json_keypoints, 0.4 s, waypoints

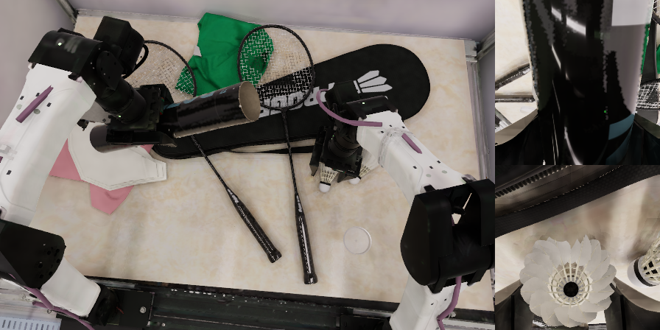R 350 -170 16, -5 0 -100, -18 -98 0, 57. L 369 189 177, 0 -13 -99, 100 8 -1, 62. Camera 149 3 776, 25 3 -97, 10 -99 -1
{"right": {"points": [355.6, -170.3, 135.9, 356.8, -131.6, 15.9, 342.8, -207.9, 16.2]}, "left": {"points": [368.6, 205.0, 295.6, 409.6, 192.4, 176.3, 328.1, 186.0, 177.0]}}

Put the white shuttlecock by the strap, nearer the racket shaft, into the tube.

{"right": {"points": [355.6, -170.2, 135.9, 355.7, -138.1, 15.9, 343.9, -201.2, 16.2]}, "left": {"points": [368.7, 205.0, 295.6, 389.0, 190.8, 176.4, 348.7, 187.6, 176.8]}}
